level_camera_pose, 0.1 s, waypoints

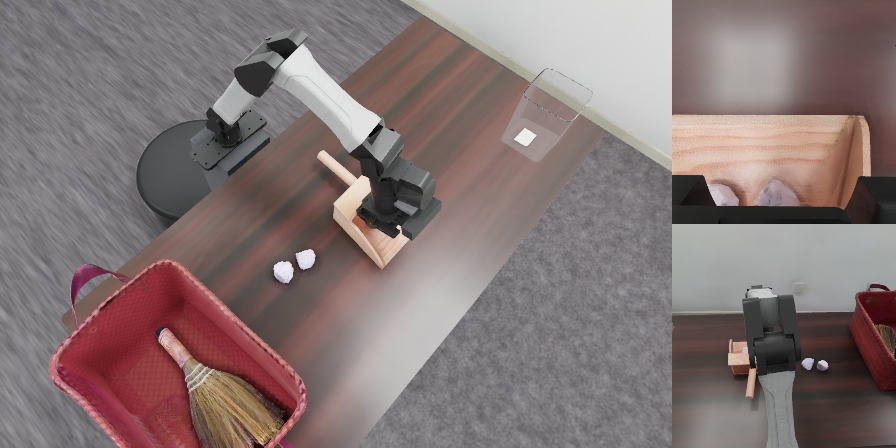R 91 928 485, 17 97 -14, -67 1 -74, 36. Camera 959, 0 89 45, 100 -1 0
R523732371517597486433501426036

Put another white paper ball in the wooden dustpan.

R523732371517598486432501426050
